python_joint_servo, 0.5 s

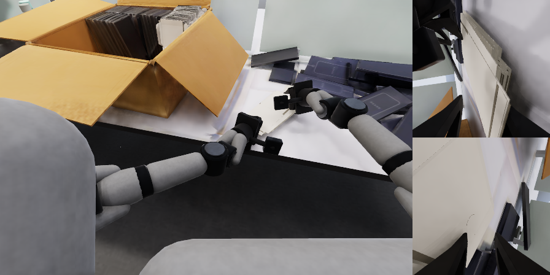R joints -17 36 -13 -93 -50 -6 -33, 689 -228 36, 81 25 -54, 51 16 84, 28. L joints -27 28 -64 -105 -54 26 -9, 551 -92 32, 76 -57 -31, -25 18 -95, 36. Torso joints 480. Base. Camera 65 61 471, 70 1 -72, 0 -100 -1
right.servo_j([-0.301, 0.628, -0.230, -1.630, -0.880, -0.105, -0.580])
right.gripper.move(0.028)
left.servo_j([-0.477, 0.486, -1.109, -1.831, -0.946, 0.451, -0.159])
left.gripper.move(0.036)
torso.move(0.480)
base.move(0.000, 0.000, 0.000)

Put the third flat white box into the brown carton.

right.servo_j([-0.305, 0.647, -0.227, -1.665, -0.856, -0.083, -0.626])
right.gripper.move(0.029)
left.servo_j([-0.470, 0.539, -1.116, -1.886, -0.947, 0.464, -0.152])
left.gripper.move(0.031)
base.move(0.000, 0.000, 0.001)
